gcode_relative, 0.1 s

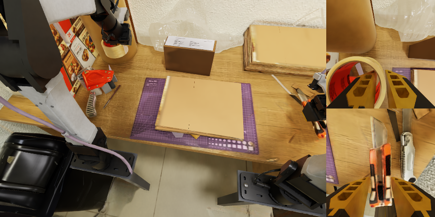R 236 -391 72, 5 6 -100, 23 -97 -4, 42. L 428 283 169, 46 2 -89, 5 -100 1, 15. Camera -88 -7 581, 49 17 -85, 18 -98 -9

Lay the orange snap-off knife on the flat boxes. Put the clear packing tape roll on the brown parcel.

T1 G91 G1 X0.5 Y-0.3 Z0.5 A-0.1 B-0.1 C0.0 S0.0
T2 G91 G1 X-0.2 Y-0.2 Z-0.9 A0.0 B0.0 C0.0 S0.0
